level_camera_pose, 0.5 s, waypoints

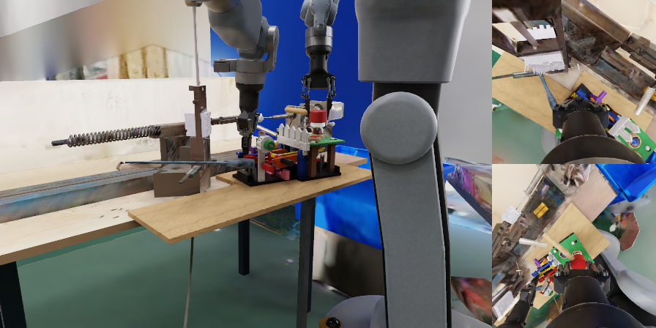R 203 134 1075, 0 97 -22, 99 -2 -13, 48. L -1 223 973, -5 99 10, 30 -8 95, 0. Camera 307, 0 25 97, 100 0 0
R551533519500597478599498487048 L500556493495599510530492595000

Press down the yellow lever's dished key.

R551525519500597478599497487003
